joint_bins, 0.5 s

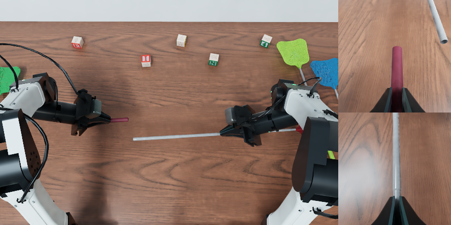R joints -8 109 65 -63 -54 -111, 290 -157 104, -5 82 -56, 100 7 0, 7. L joints 12 114 71 -62 57 108, 329 183 108, 6 -84 -54, -100 -7 0, 12. Camera 3 -16 893, 41 2 -91, 1 -100 -2

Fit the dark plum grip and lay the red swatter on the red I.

128 128 128 128 128 128 4 130 115 105 124 126 128 21
